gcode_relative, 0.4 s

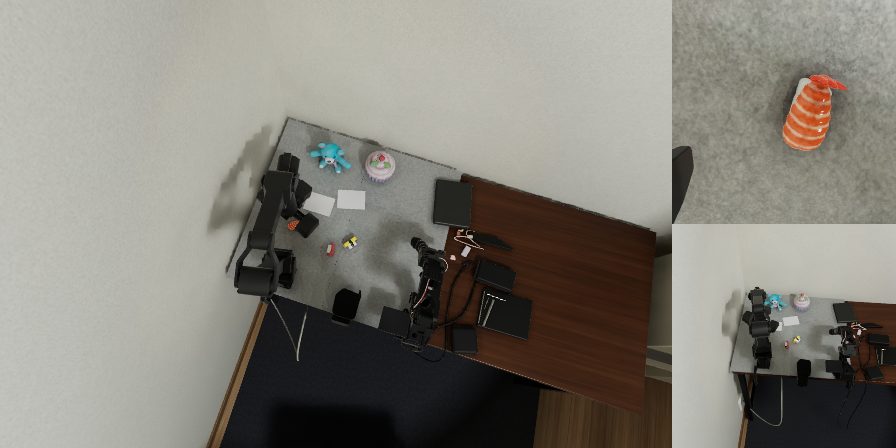R 159 26 69, -2 -1 -100, -40 -91 2, 86. Camera -168 -199 1183, 30 8 -95, 28 -96 1

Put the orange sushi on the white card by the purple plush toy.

G91 G1 X-0.7 Y-4.7 Z-17.3 A0.0 B-0.4 C-8.0 S70.9
